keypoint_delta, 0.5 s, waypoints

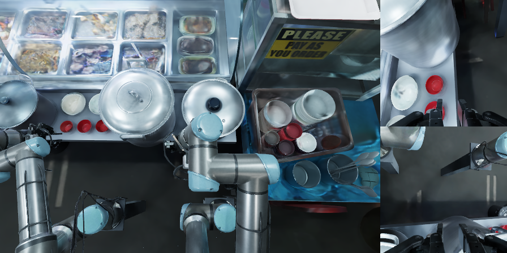R -47 788 156, -31 95 0, -95 -31 -1, 26. L -617 955 248, 39 87 29, -2 32 -95, 26. Camera 1242, 0 95 30, 100 0 0

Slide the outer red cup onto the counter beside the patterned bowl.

R500500500496498500504501500 L501461464491505495491503504
